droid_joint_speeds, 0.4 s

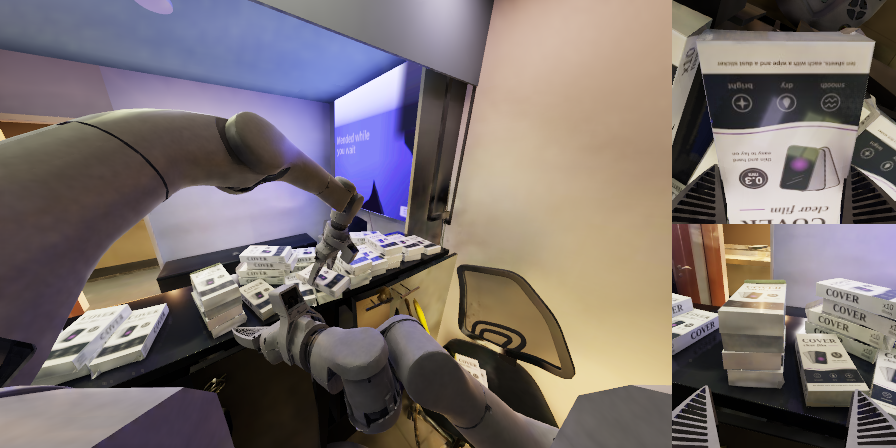R joints -70 -21 -56 -148 58 -60 -53, 140 216 114, 64 67 -37, 73 -69 0, 113. L joints -34 -7 146 -62 -41 12 -66, 399 91 63, 22 30 -93, -81 59 0, 99. Base. Camera -237 24 481, 95 1 -31, 0 -100 -1

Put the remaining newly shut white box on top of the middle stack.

[0.00, 0.00, 0.00, 0.00, 0.00, 0.00, 0.00, 0.05, -0.04, 0.00, -0.01, 0.00, 0.00, -0.02, -0.03, 0.19, 0.000, 0.000, 0.000]
